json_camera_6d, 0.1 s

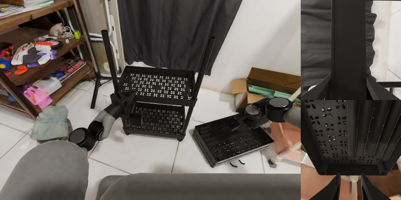R 455 114 689, 32 58 75, -31 -69 66, 28. L -64 -19 597, 61 -55 57, -1 71 70, 37. Base. Camera 719, 0 -70 -72
{"right": {"position": [0.455, 0.114, 0.689], "rotation": [-0.895, 0.444, 0.037, -0.313, -0.685, 0.658], "gripper": 0.028}, "left": {"position": [-0.064, -0.019, 0.597], "rotation": [0.791, 0.432, -0.432, -0.008, 0.714, 0.700], "gripper": 0.037}, "base": [0.000, 0.000, 0.000]}

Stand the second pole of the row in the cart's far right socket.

{"right": {"position": [0.457, 0.131, 0.705], "rotation": [-0.891, 0.450, 0.051, -0.307, -0.682, 0.663], "gripper": 0.028}, "left": {"position": [-0.064, -0.019, 0.597], "rotation": [0.792, 0.432, -0.432, -0.008, 0.714, 0.700], "gripper": 0.000}, "base": [0.000, 0.000, 0.000]}
